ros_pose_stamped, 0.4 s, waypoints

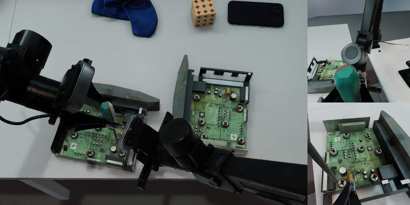R 230 70 64, 33 77 -55, 92 -39 1, 0. L 219 80 272, -23 -93 -29, -97 24 2, 19. Camera 11 -2 847, 38 2 -93, 0 -100 -2
right_pose: {position: {x: 0.2298, y: 0.0696, z: 0.0638}, orientation: {x: -0.732, y: -0.489, z: -0.397, w: 0.259}}
right_gripper: {position: 0.0000}
left_pose: {position: {x: 0.2189, y: 0.0797, z: 0.2716}, orientation: {x: 0.501, y: -0.628, z: 0.360, w: 0.473}}
left_gripper: {position: 0.0188}

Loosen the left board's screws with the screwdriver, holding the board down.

right_pose: {position: {x: 0.2273, y: 0.0635, z: 0.0535}, orientation: {x: -0.746, y: -0.489, z: -0.378, w: 0.249}}
left_pose: {position: {x: 0.2207, y: 0.0802, z: 0.2628}, orientation: {x: 0.502, y: -0.629, z: 0.359, w: 0.473}}
left_gripper: {position: 0.0000}
